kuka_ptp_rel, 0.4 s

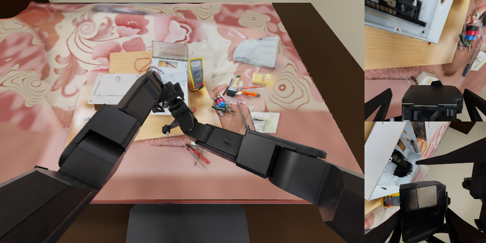R joints -32 6 74 -55 66 -1 31, 629 51 187, 90 36 -26, 7 46 88, 57. L joints 35 -4 -28 55 54 33 -69, 631 68 182, 9 -43 -90, 31 -85 44, 99. Torso joints 100. Base. Camera 218 27 751, 50 0 -87, 0 -100 0

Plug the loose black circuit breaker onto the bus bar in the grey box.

R: PTP_REL {A1 -0.01, A2 0.10, A3 0.01, A4 -0.26, A5 -0.05, A6 0.02, A7 0.19}
R: GRIP(35.1)
L: PTP_REL {A1 0.12, A2 0.72, A3 0.03, A4 -0.58, A5 0.50, A6 -0.75, A7 0.01}
L: GRIP(58.6)
